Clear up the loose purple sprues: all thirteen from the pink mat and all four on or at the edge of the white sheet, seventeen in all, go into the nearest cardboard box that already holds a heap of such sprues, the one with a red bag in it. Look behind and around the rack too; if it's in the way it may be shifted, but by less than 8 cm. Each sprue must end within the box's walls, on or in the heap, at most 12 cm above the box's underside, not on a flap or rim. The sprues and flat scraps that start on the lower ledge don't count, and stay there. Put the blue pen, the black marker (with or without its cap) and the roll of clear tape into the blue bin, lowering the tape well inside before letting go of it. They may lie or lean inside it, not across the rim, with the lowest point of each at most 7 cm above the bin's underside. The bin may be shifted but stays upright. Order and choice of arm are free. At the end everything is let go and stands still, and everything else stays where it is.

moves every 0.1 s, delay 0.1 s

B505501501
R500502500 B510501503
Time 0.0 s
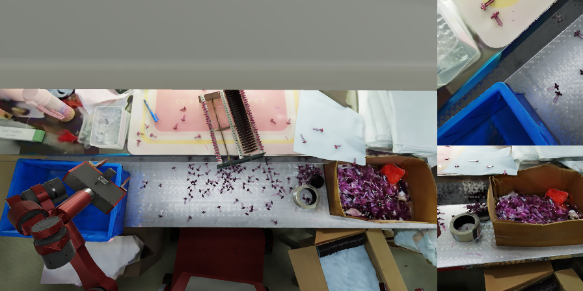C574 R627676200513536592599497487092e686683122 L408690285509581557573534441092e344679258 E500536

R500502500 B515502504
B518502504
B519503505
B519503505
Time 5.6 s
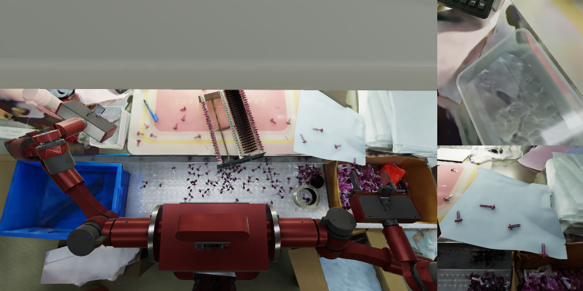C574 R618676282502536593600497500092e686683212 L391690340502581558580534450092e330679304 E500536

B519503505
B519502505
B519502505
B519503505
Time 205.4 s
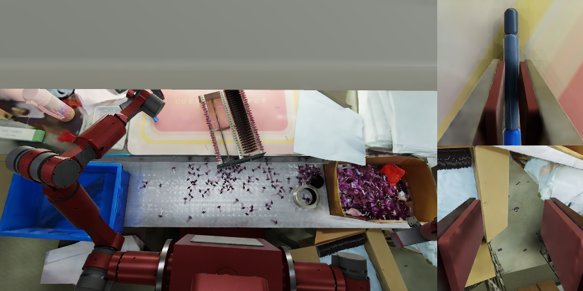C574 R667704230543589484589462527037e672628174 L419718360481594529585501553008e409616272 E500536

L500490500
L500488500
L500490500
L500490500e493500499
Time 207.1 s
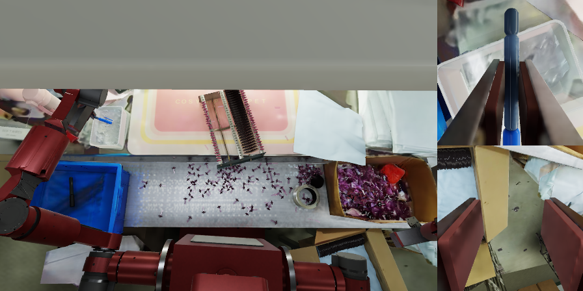C574 R667704229543589484589462527037e672628174 L371681323470595506516499599008e394600243 E500536

L460472401499457488493e478486436
L479482423499468490493e482493449
L490491454499481493493e489497469
L497497483500494497493e496499488
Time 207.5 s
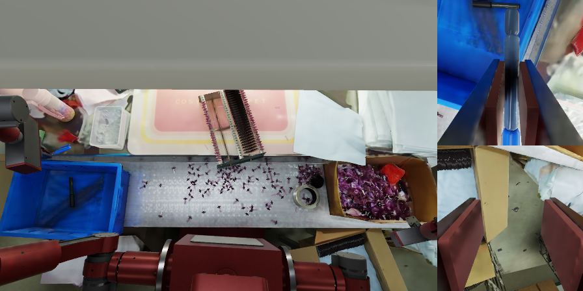C574 R667704230543589484588462528037e672628175 L358672292484598492468502595008e386595223 E500536

L500500498
hold
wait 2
L490509497499496500493e492502503
L464534489496488500493e472508509
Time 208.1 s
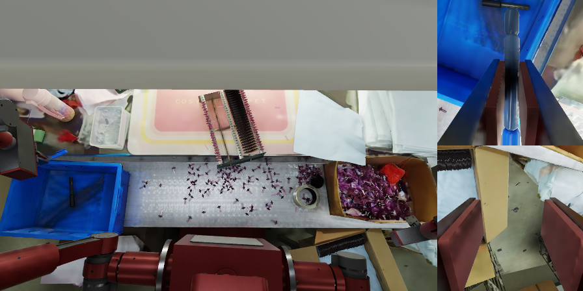C574 R667704230543589484588462528037e672628175 L356673289486599491464503593008e382596221 E500536

L440568475492480500493e448517517
L432597460488476499493e430529521
L440617446484477499493e421541524
L460623437483481498493e423551524
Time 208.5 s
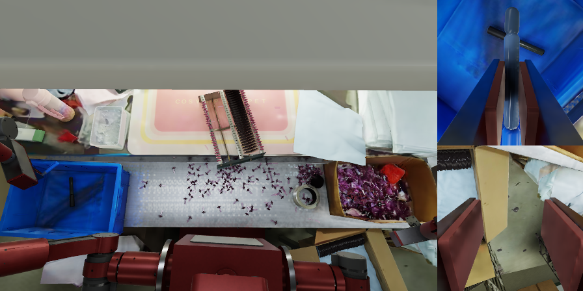C574 R667704230543589484588462528037e672628175 L331705277490596474437514576008e362605228 E500536

L484613437485487496493e434553520
L501588447488492496493e450547514
L507553466492496496493e470532508
L503519487497499498493e490512503
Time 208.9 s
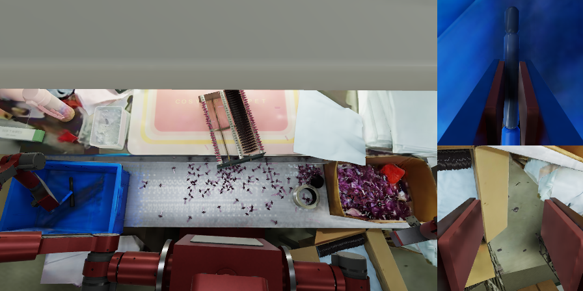C574 R667704230543589484588462528037e672628175 L324750252501588452425532558008e337624237 E500536

L501504498
hold
hold
hold
L500499500500499500528
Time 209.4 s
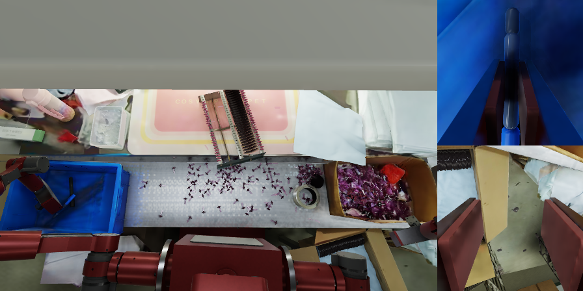C574 R667704230543589484588462528037e672628175 L324750251501588452426533558008e335626238 E500536

L500498500500499500528
L500499500500500500511
hold
hold
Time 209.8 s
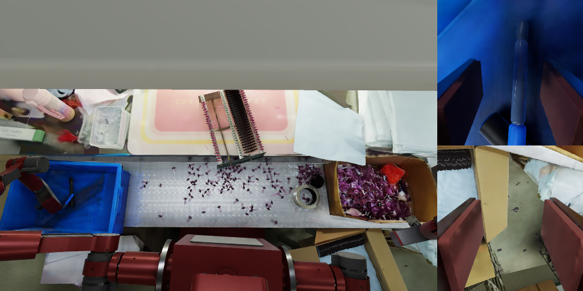C574 R667704230543589484588462528037e672628175 L324750251501588452425532558035e335626238 E500536

hold
L499494503500501501500e504496500
L496479512502504503500e513487499
L495459522503507505500e526475498
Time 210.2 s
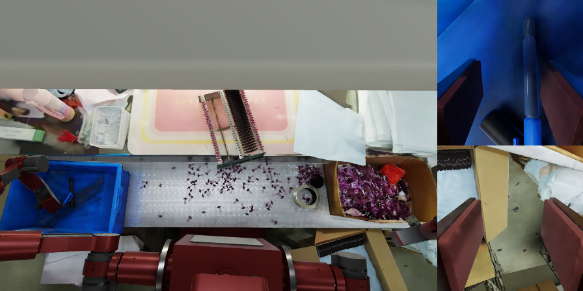C574 R667704230543589484588462528037e672628175 L324748253499588453426531559035e338624238 E500536

L497439531503511507500e539466498
L504424538503514510500e551461498
L516415539502516511500e561461497
L529411538500520512500e570462497
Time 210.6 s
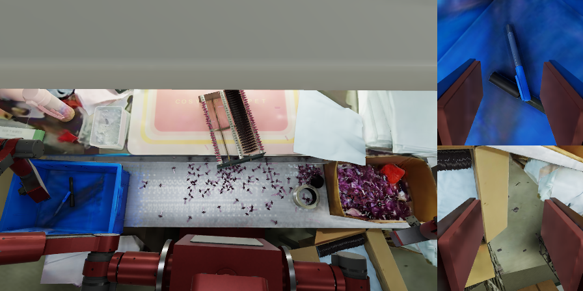C574 R667704230543589484588462528037e672628175 L326715269478589460437518576035e359608235 E500536

L544414535498522512500e575468496
L556420528495522512500e579475496
L565431522493522512500e579482496
L567445515492520511500e574490495
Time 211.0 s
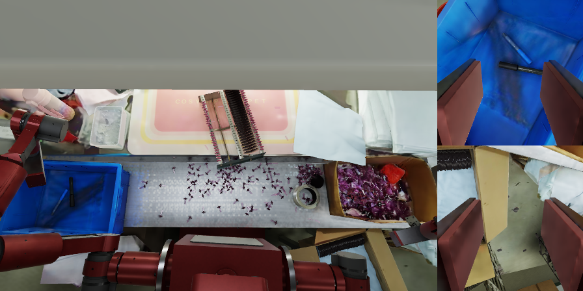C574 R667704230543589484588462528037e672628175 L346684280454582467460514590035e387597232 E500536

L563459508491518510500e565496496
L555472504491515509500e554500497
L542482501492511507500e539502498
L524491499495506504500e522502499
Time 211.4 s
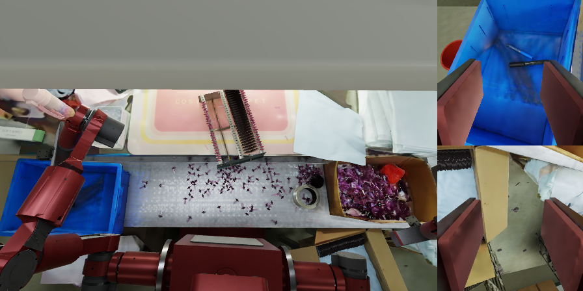C574 R667704230543589484588462528037e672628175 L374667282433569472483522596035e412595229 E500536

L509497500498502501500e509501499
hold
hold
hold
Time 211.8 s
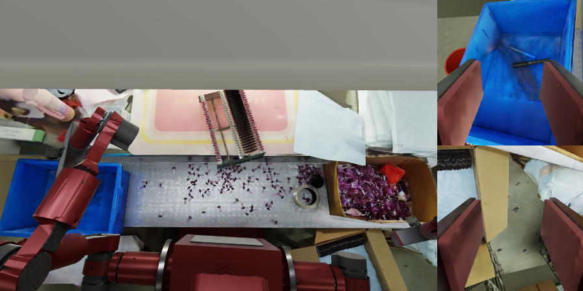C574 R667704230543589484588462528037e672628175 L376666282432568472484524596035e417596229 E500536

hold
L504501507501503500500e503501500
L516502528502512499500e510503504
L536504555503523497500e519506510
L560508577504533496500e528509514
L589512590504543495500e534513517
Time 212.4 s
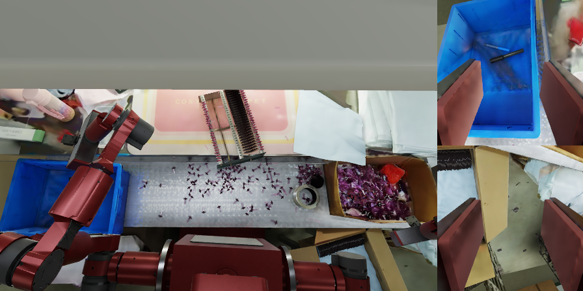C574 R667704230543589484588462528037e672628175 L389667298430571492510521597035e423598231 E500536

L621517594502550494500e538517519
L653525584500556493500e542521522
L594517543500532496500e525513511
L609520527499534495500e524515512
